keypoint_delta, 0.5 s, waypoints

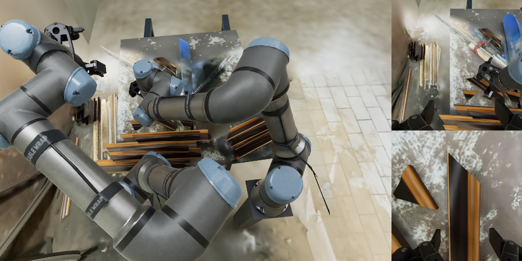R -214 958 618, 0 100 1, 48 0 87, 73. L -367 583 525, -3 88 47, 99 -3 11, 87. Camera 1003, -2 88 48, 100 2 0

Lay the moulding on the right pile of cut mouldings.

R501532501498500494503501502
